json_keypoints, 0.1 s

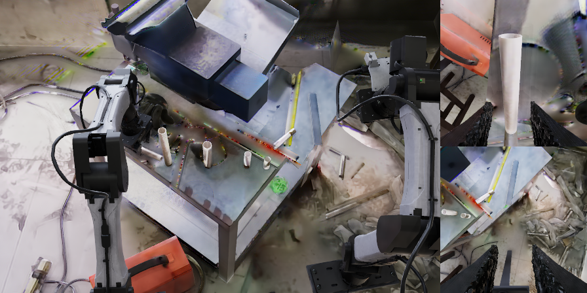R 272 -329 303, 46 0 -89, -2 -100 -1, 38. L 440 194 31, -7 -11 -99, 80 -60 1, 41. Camera -249 88 1106, 51 -9 -85, -17 -98 0
{"right": {"points": [217.1, -328.4, 409.2, 272.8, -299.6, 302.8, 271.8, -357.7, 302.4]}, "left": {"points": [448.5, 208.1, 150.0, 463.9, 176.2, 31.3, 415.1, 212.7, 30.8]}}

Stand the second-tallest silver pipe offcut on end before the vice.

{"right": {"points": [217.0, -328.2, 409.3, 272.7, -299.3, 303.0, 271.7, -357.5, 302.6]}, "left": {"points": [451.4, 208.3, 140.3, 467.2, 175.9, 21.7, 417.8, 213.5, 21.1]}}
